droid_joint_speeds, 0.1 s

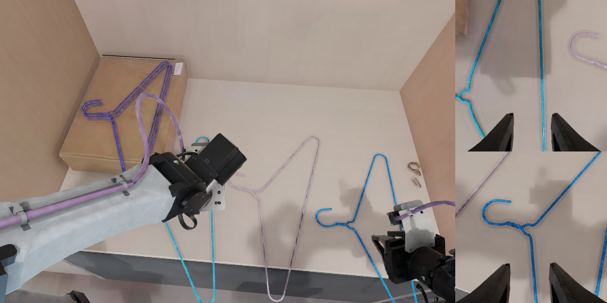R joints -55 76 34 -35 -39 -69, 215 -332 102, 62 22 -75, 32 -95 -2, 28. L joints -40 89 53 -36 -17 -44, 277 44 111, 41 4 -91, 12 -99 1, 28. Camera 21 -37 705, 52 5 -85, 9 -100 0

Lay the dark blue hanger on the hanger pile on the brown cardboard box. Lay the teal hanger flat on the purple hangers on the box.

[-0.08, 0.15, -0.02, 0.05, -0.06, -0.16, 0.74, -0.08, 0.13, 0.00, 0.09, -0.04, -0.12, 0.74]
